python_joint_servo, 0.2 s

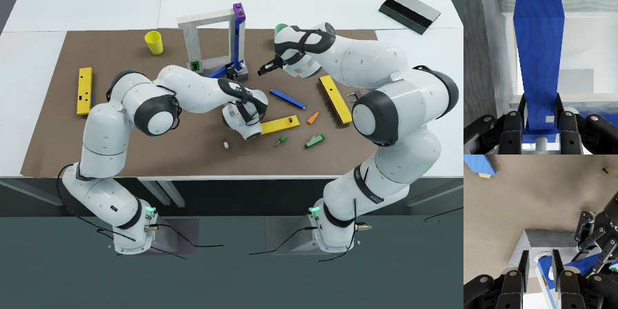R joints 11 4 9 -128 54 148 124, 557 -133 119, 21 54 -81, -60 73 33, 27. L joints -40 36 -20 -112 115 91 125, 591 15 96, 96 29 2, -2 -2 100, 33. Camera -226 3 1034, 40 0 -92, -1 -100 0
right.servo_j([0.196, 0.070, 0.150, -2.237, 0.938, 2.581, 2.170])
right.gripper.move(0.027)
left.servo_j([-0.704, 0.631, -0.344, -1.946, 2.007, 1.585, 2.183])
left.gripper.move(0.033)

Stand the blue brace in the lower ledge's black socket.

right.servo_j([0.194, 0.044, 0.121, -2.232, 0.620, 2.498, 2.313])
left.servo_j([-0.767, 0.738, -0.364, -1.746, 1.826, 1.454, 2.290])
left.gripper.move(0.000)
